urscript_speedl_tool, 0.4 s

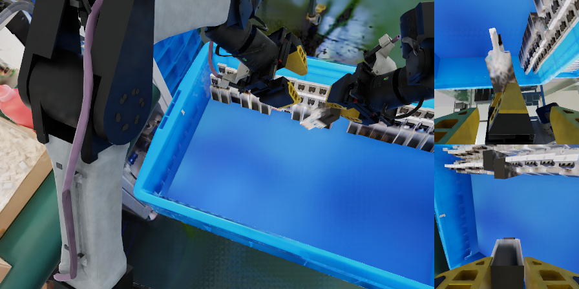R 146 550 346, -57 77 30, 72 64 -28, 23. L 73 503 368, 67 73 -17, 29 -4 96, 57. Camera 745, -13 88 45, 99 14 0

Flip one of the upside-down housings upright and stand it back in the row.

speedl(in_tool([-0.008, -0.004, -0.001, 0.10, -0.01, 0.01]), a=5) # right
rq_move(255) # right
speedl(in_tool([0.001, 0.000, 0.032, 0.00, 0.00, -0.01]), a=5) # left
rq_move(103) # left
